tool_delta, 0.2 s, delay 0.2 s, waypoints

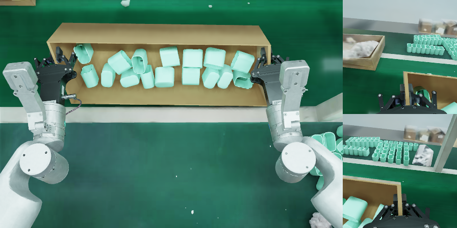R 217 681 287, -8 23 97, 99 -12 11, 6. L -252 678 285, -8 22 97, 99 -12 10, 6. Camera 856, 1 98 21, 100 -1 0

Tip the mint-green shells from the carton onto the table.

R486506483499516498494 L488505477499516498495
